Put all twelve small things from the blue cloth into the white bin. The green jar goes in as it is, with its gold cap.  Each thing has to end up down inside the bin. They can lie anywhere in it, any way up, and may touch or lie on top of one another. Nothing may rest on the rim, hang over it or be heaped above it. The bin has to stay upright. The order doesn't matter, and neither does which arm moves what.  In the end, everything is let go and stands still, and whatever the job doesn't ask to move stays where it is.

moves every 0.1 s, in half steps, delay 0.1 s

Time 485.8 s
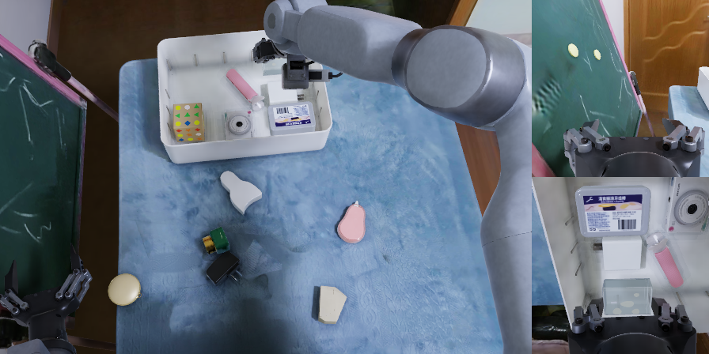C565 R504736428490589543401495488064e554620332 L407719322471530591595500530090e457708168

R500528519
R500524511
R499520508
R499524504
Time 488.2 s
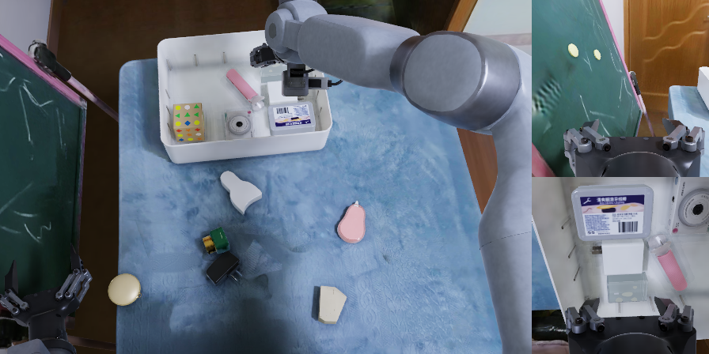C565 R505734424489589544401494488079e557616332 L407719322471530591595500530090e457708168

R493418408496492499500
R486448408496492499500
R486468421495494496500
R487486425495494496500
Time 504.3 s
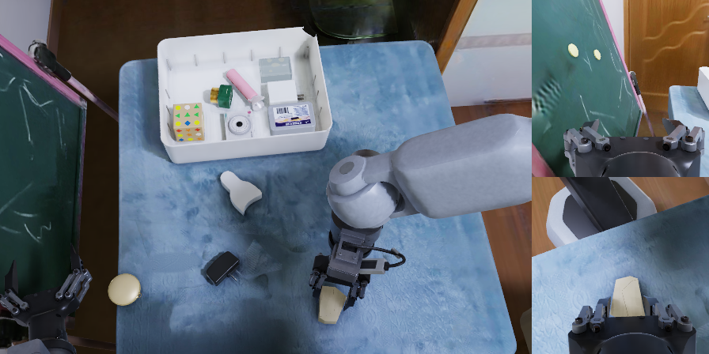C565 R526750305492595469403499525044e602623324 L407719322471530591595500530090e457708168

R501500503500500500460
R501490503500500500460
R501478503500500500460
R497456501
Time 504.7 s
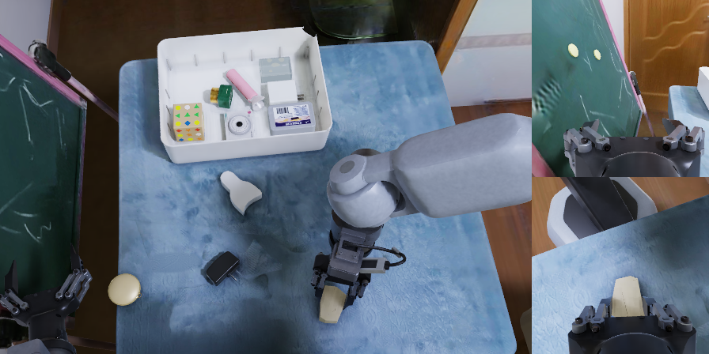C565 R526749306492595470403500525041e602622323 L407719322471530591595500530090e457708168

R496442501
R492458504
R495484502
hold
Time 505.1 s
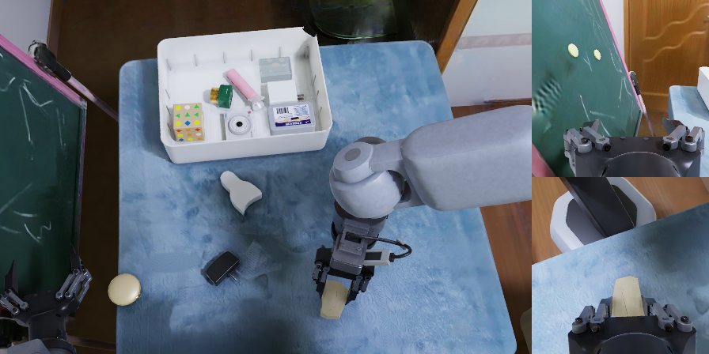C565 R526742306492595469403500525041e605619321 L407719322471530591595500530090e457708168

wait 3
R499476515502506501490
R500456530500512500490
R496454552502518501490
R495462566502522501490
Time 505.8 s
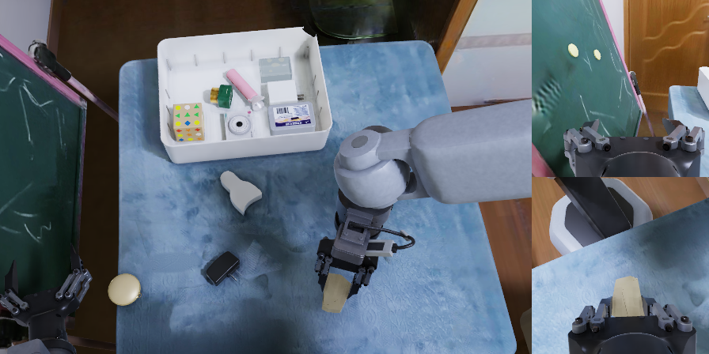C565 R526736309490595470405500530041e608618320 L407719322471530591595500530090e457708168

R495472573502526501490
R493476578502528501490
R493482578502528501490
R492484580502528501490
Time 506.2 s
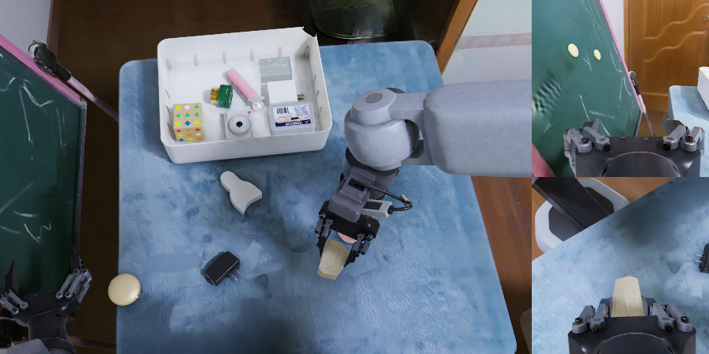C565 R525731322485595472412500547041e610616318 L407719322471530591595500530090e457708168

R494488576500528500490
R493488578502530501490
R493490578502530501490
R494492576500530500490
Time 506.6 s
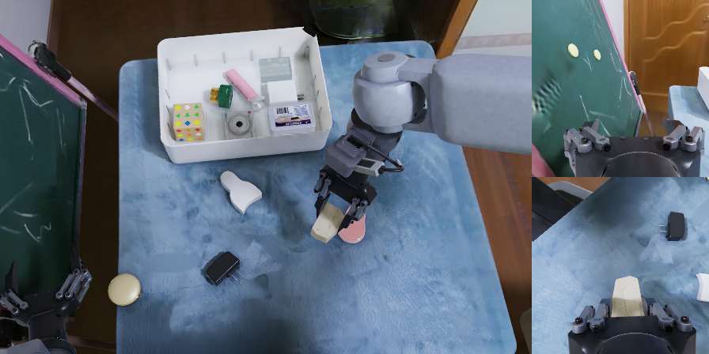C565 R524728337479595476423499564041e609616319 L407719322471530591595500530090e457708168

R493492578501530498490
R494492576501530498490
R494492576502532501490
R496494577502532501490
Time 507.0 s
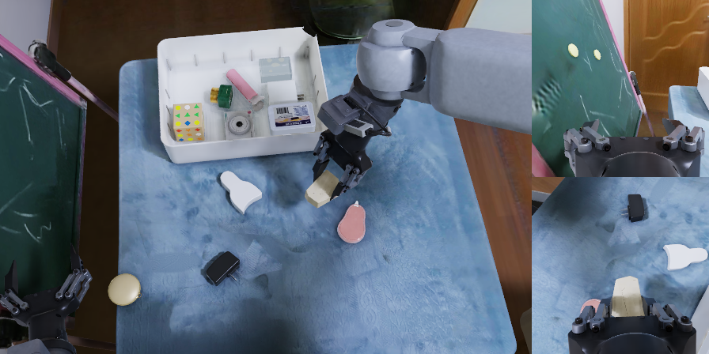C565 R522726354474595482441500581041e606616321 L407719322471530591595500530090e457708168

R494492576500530500490e476496513
R492492576500530500490e472496513
R497492580501530498490
R499494578501530498490
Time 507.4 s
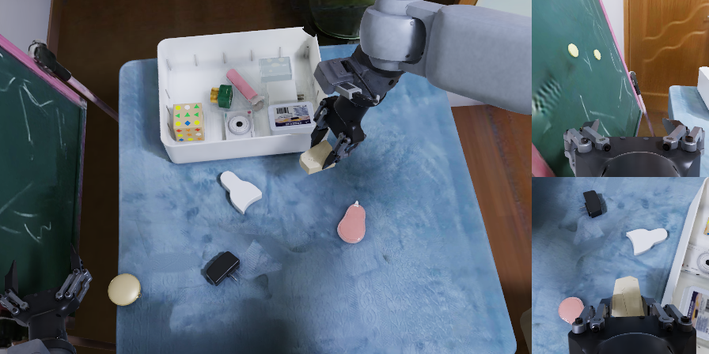C565 R521724367471595487458500591041e603616322 L407719322471530591595500530090e457708168

R494496576502530501490
R492498576502530501490
R492504576501528498490
R489508577501528498490
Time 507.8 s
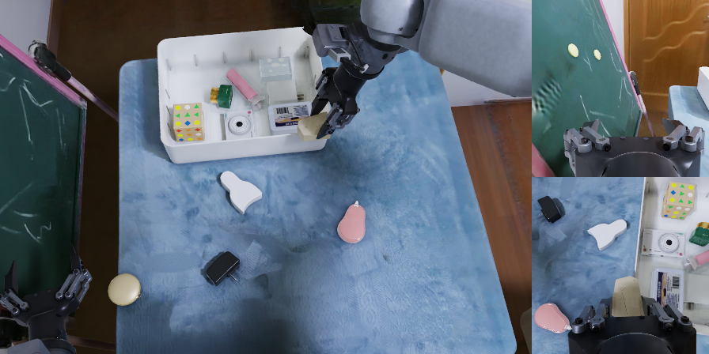C565 R519723383469595494480500598041e596618326 L407719322471530591595500530090e457708168

R486520574502528501490
R486530569502528501490
R492524540500516500490
R491528526500512500490
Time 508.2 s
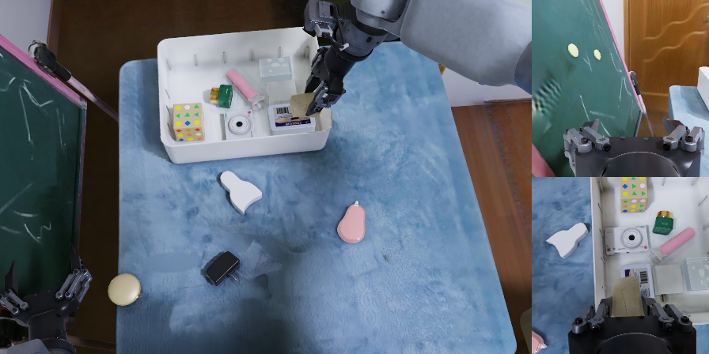C565 R517727395469595499496499600041e589622329 L407719322471530591595500530090e457708168

R487534525500514500490
R484540520500514500490
R492522512500508500490
R495520507e482502504
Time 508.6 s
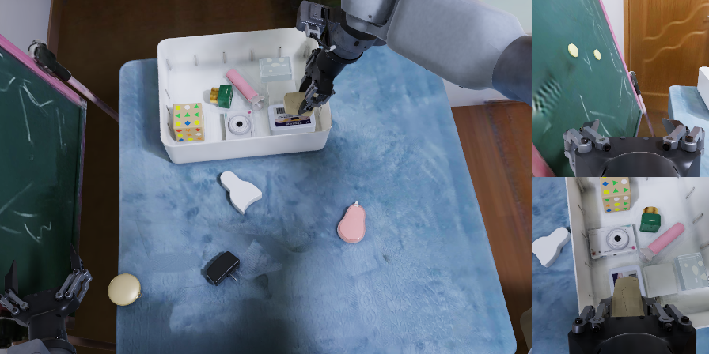C565 R514733399469595502504499600041e585626330 L407719322471530591595500530090e457708168

R492522506e479502505
R497524503
R499520504501502498490
R497520501
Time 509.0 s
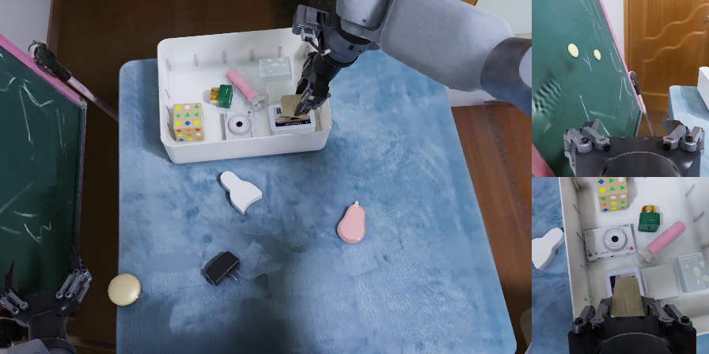C565 R513736400469595502505499600041e582627331 L407719322471530591595500530090e457708168

R496518501
R497518501
R497516503
R497510503500502500515
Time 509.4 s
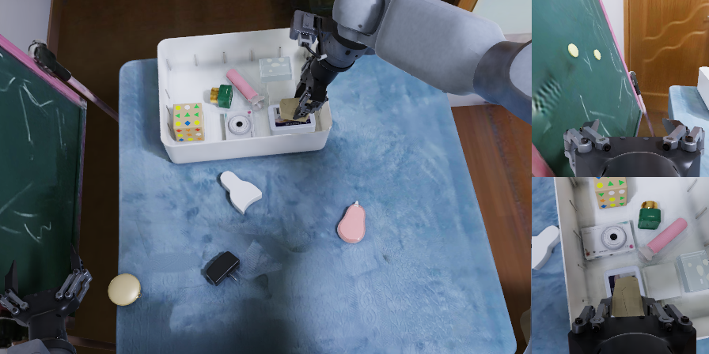C565 R512739400469595502506499600041e580628331 L407719322471530591595500530090e457708168

R497506501500502500515
R497502501500500500513e491492501
Re491492501
R503502503
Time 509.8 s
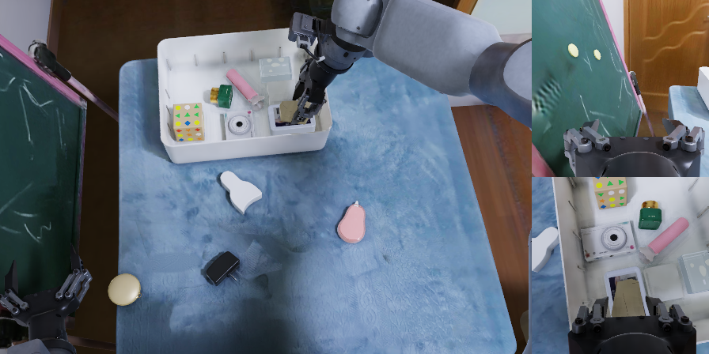C565 R511740399469595502507500600054e579629332 L407719322471530591595500530090e457708168

R502500505
hold
hold
hold
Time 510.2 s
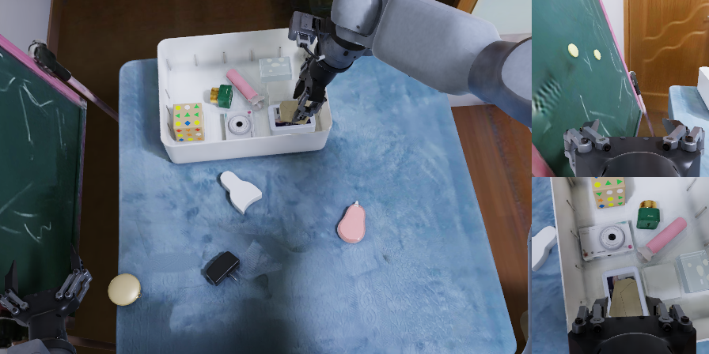C565 R512740400469595503507499600054e579628332 L407719322471530591595500530090e457708168

hold
hold
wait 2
R499474497
R499448497500502500500
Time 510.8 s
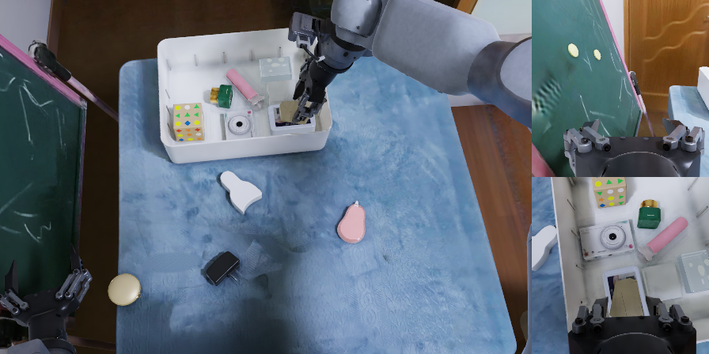C565 R512740400469595502506500600054e579627331 L407719322471530591595500530090e457708168

R490426480501508503500
R484424460500512500500
R473444439499510502500
R464462434501508503500e529454485
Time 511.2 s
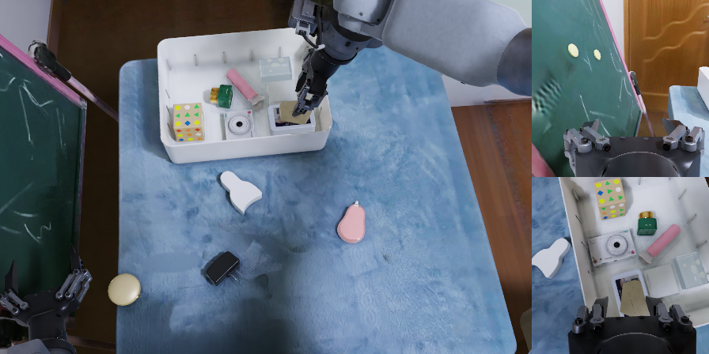C565 R511727396470595505514499599054e586620329 L407719322471530591595500530090e457708168

R469484425497508501500e519458488
R474492425499508497500
R476502425498510499500
R470504423499510502500
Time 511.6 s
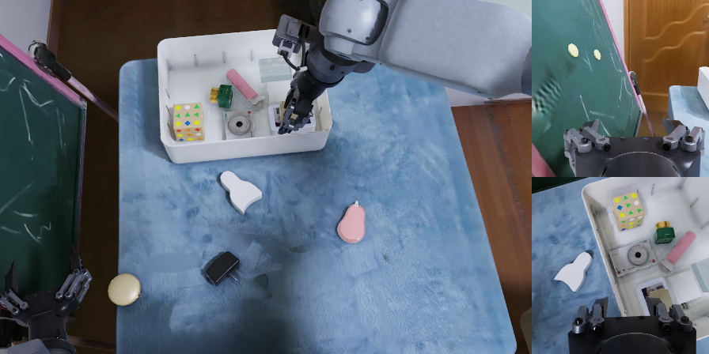C565 R505724383470595508522499598054e590613327 L407719322471530591595500530090e457708168

R471504426500510500500e494460494
R476510424499510497500e489462496
R476512425499510497507
R476512425498510499507
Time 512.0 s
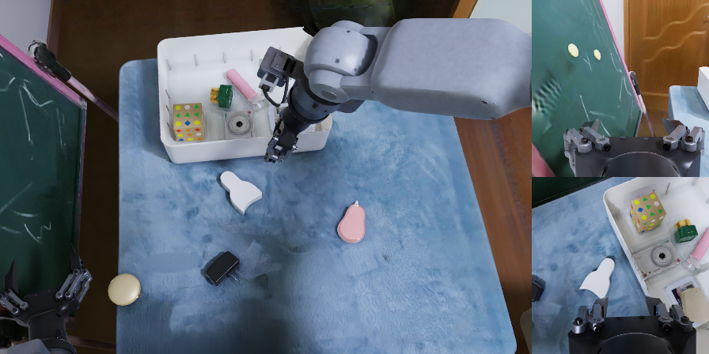C565 R499725369471595511531499595055e590608326 L407719322471530591595500530090e457708168

R472510424500510500512
R472510424500510500508e474470501
R469510421497508501513e461460501
R477508428501508498509
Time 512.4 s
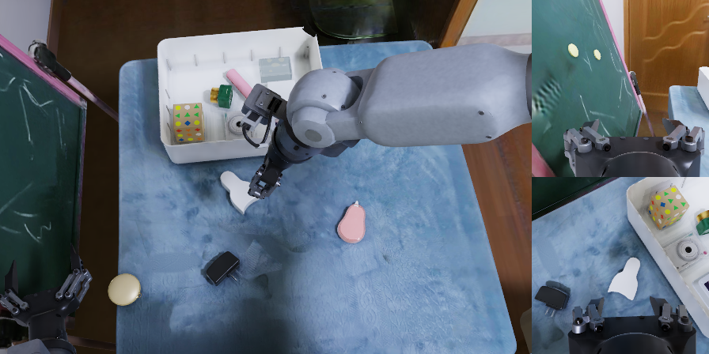C565 R492727353471595513540499591069e587606326 L407719322471530591595500530090e457708168

R479512429500510500513
R474512425498510499509e454476503
R472514424498510499507e441472504
R476514430501508498500
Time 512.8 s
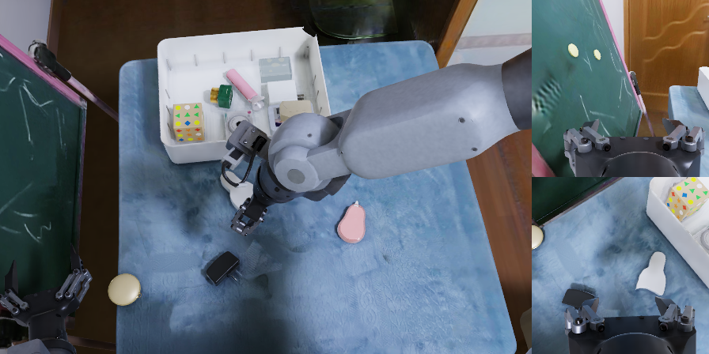C565 R487730340473595516549499587082e579602327 L407719322471530591595500530090e457708168

R479520429498508499500
R476522430498508499500
R483514452
R486516461500502500500
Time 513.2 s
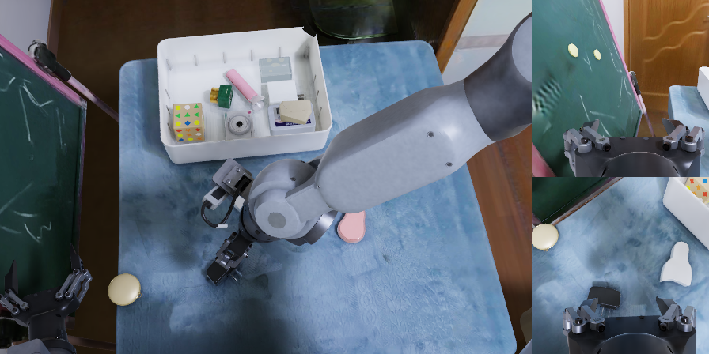C565 R484733330475595518554499584083e571602329 L407719322471530591595500530090e457708168

R486518467499506502500
R489516464
R493516478
R495520485
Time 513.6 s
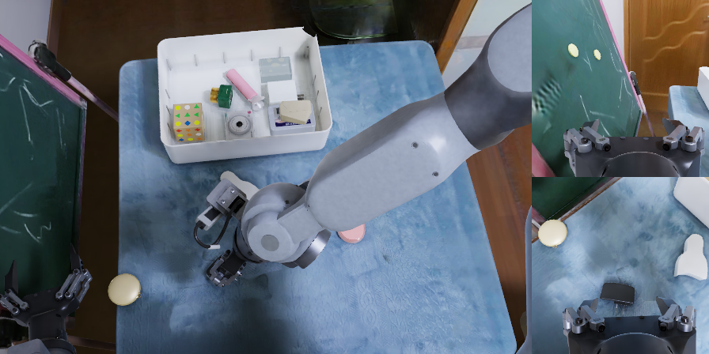C565 R482736325475595518556499583083e567605330 L407719322471530591595500530090e457708168

R496520488500502500500
R496516492
R496514492
R496514492
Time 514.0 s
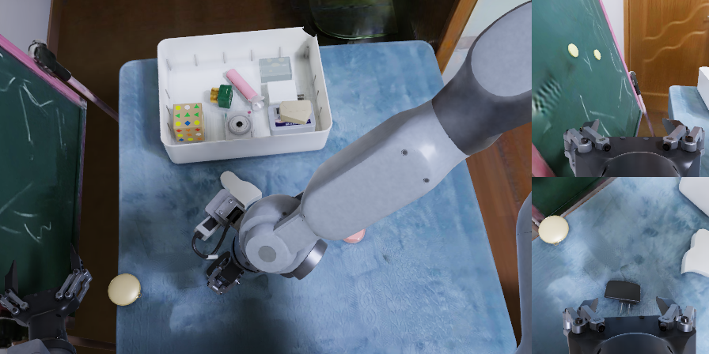C565 R481740322475595518557499582083e565608331 L407719322471530591595500530090e457708168

R496514494
R498514493500502500500
R499508497
R499504497
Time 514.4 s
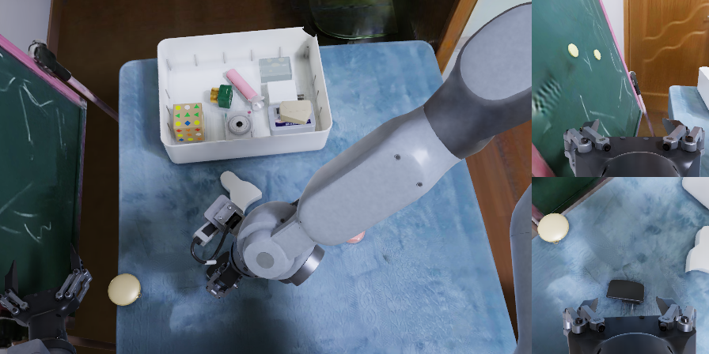C565 R481742321475595519558499581083e563610331 L407719322471530591595500530090e457708168

hold
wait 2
R496512499
R493526502500504500500
R490532503
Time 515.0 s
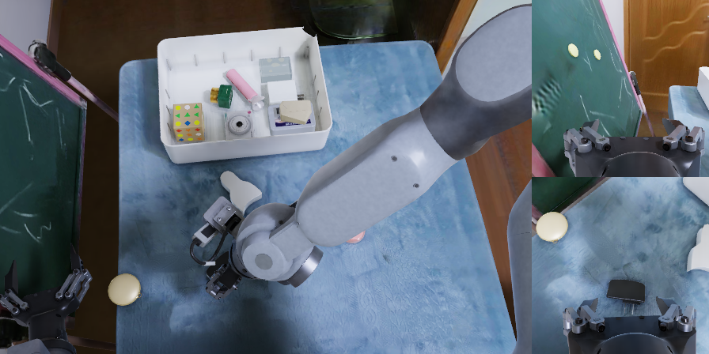C565 R480745322475595519559499581083e562612331 L407719322471530591595500530090e457708168

R492534506500504500500
R494526506500502500491
R496520505500502500491
R499510504500500500460
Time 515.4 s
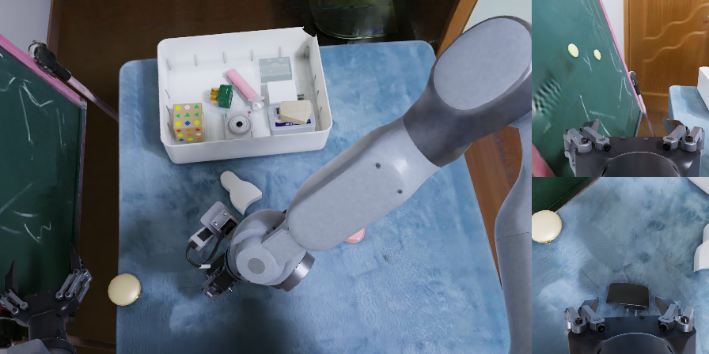C565 R479750323475595519561500579077e559615332 L407719322471530591595500530090e457708168

R500504500500500500460
R500500500501500498460
R502500501501500498460
R501490498500498500460
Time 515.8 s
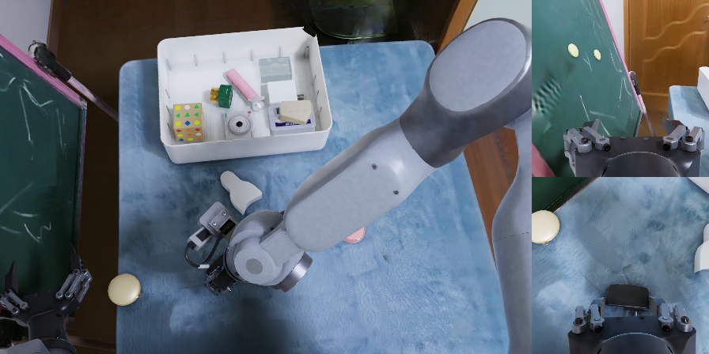C565 R479750323476595520561499579061e559616332 L407719322471530591595500530090e457708168

R501480498500498500460
R499458502
R499440502
R495456502
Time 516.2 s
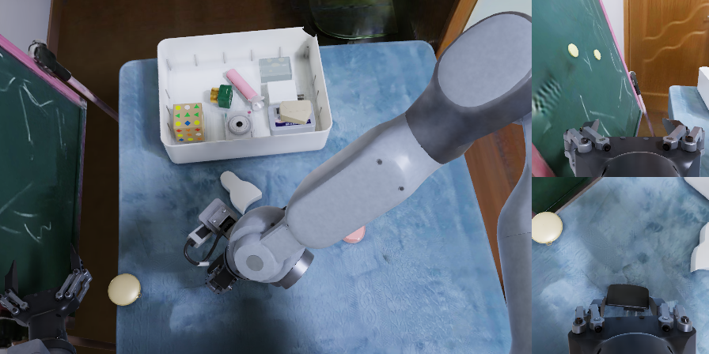C565 R479745323476595519560499580061e560613332 L407719322471530591595500530090e457708168

R496484499
hold
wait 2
R501474503500502500490
R501450504500504500490
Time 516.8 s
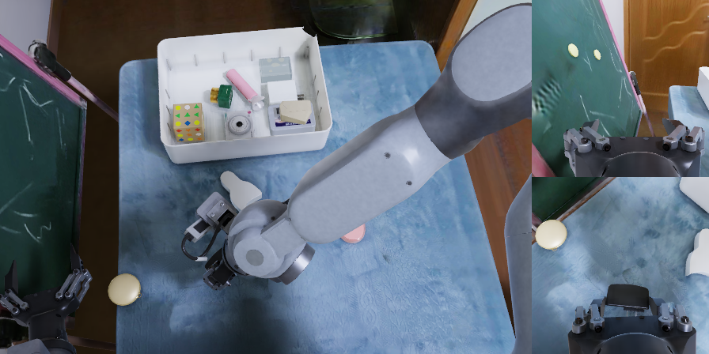C565 R479741322477595519561499579061e563608331 L407719322471530591595500530090e457708168

R496426541499512502490
R499422568499518502490
R497438586504520501490
R498460578504516501490
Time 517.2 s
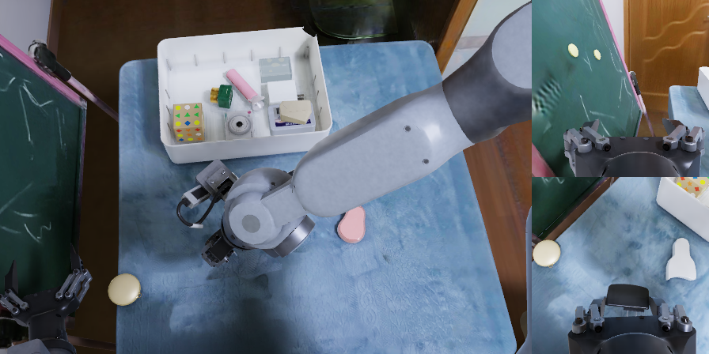C565 R480729331478595520568500574061e568603329 L407719322471530591595500530090e457708168

R501476573502516501490e523510500
R501478575501516503490e525516502
R500484572499516502490
R501486573500518500490
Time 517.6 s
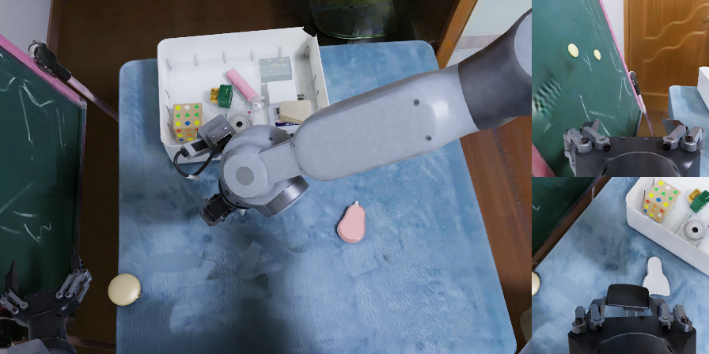C565 R480724345480595524575499566061e571603329 L407719322471530591595500530090e457708168

R500488577502518501490
R501488575502516501490e504520506
R501490573500516500490e506524506
R501490573499518502490
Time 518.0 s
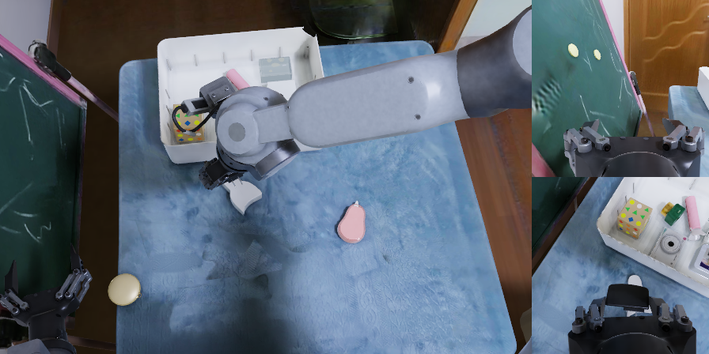C565 R481722361484595526583499556061e571605329 L407719322471530591595500530090e457708168

R503490575499518502490
R503492575500518500490
R503498575502516501490
R501504575502516501490e490538509
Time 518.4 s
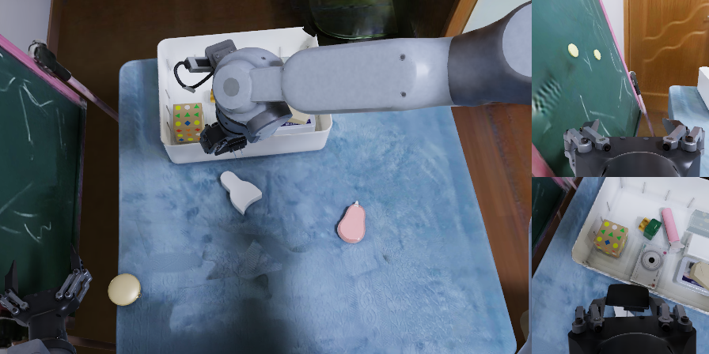C565 R482720375487595528589499545061e569609330 L407719322471530591595500530090e457708168

R502516571500516500490e490550511
R501524568500516500490
R504536561500516500490
R503546550500514500490
